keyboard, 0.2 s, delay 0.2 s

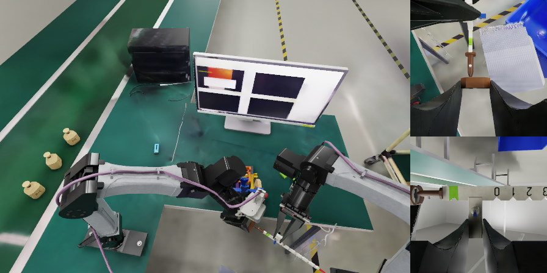R 200 653 164, -41 72 -57, 82 1 -57, 16. L 130 682 201, 72 49 -49, -58 3 -82, 33. Camera 869, 0 79 61, 100 0 0

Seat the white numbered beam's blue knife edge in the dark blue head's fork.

R> x16 L> x33
